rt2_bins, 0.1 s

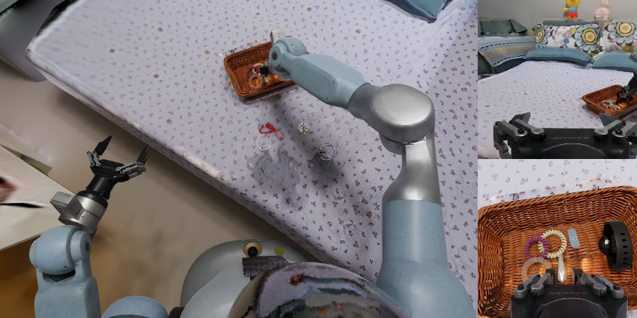R 759 -93 50, 44 7 -90, 16 -99 0, 25. L 419 318 264, 92 -29 -26, -29 -96 3, 104. Camera 123 46 926, 33 -2 -94, -5 -100 0

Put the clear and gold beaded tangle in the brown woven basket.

0 123 126 138 128 128 130 187 128 128 128 128 128 128 0
